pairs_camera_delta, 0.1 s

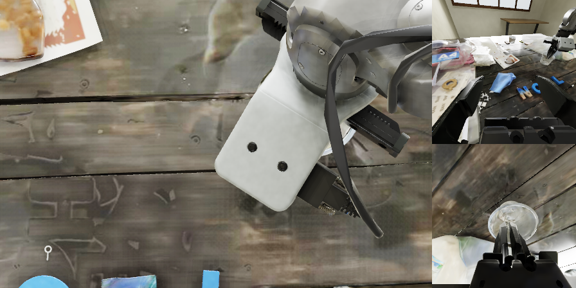R 69 -25 686, 2 22 97, -82 -55 14, 4. L -268 101 551, 37 -82 44, 93 34 -16, 82. Camera 704, -1 -23 -97

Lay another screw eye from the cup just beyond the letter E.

R: position x=-27 y=+9 z=-40 rotation rx=-0.4 ry=-1.1 rz=-2.9 grip=-4 | L: position x=+0 y=+0 z=+0
